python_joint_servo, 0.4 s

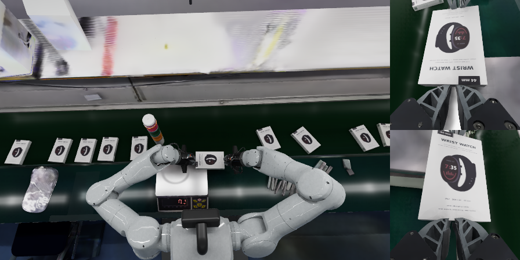R joints -121 49 91 -122 68 -9 19, 359 -159 147, 20 52 -83, 98 -4 21, 7. L joints 25 -36 -18 -116 -32 44 -47, 366 19 149, 9 -57 -81, -99 0 -11, 6. Camera 50 6 1267, 41 0 -91, -3 -100 -2
right.servo_j([-2.119, 0.861, 1.594, -2.134, 1.182, -0.165, 0.326])
right.gripper.move(0.007)
left.servo_j([0.443, -0.631, -0.306, -2.021, -0.560, 0.772, -0.813])
left.gripper.move(0.006)

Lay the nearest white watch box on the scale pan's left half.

right.servo_j([-2.105, 0.868, 1.622, -2.220, 1.201, -0.139, 0.277])
left.servo_j([0.435, -0.536, -0.279, -2.099, -0.607, 0.719, -0.791])
